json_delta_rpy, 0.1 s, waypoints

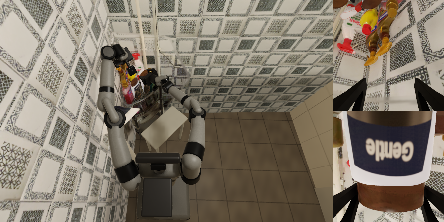R 636 129 286, 64 72 -25, -75 66 0, 72. L 552 228 490, 40 30 -86, -63 78 -2, 59. Camera -158 -35 1229, 47 0 -88, 0 -100 0

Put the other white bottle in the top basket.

{"right": {"position": {"x": 2.2, "y": 9.8, "z": -10.7}, "rotation": {"roll": -0.1, "pitch": 0.2, "yaw": -1.6}, "grip": 0.34}, "left": {"position": {"x": 0.2, "y": -0.4, "z": 0.0}, "rotation": {"roll": -0.1, "pitch": -0.1, "yaw": -0.1}, "grip": 0.67}}
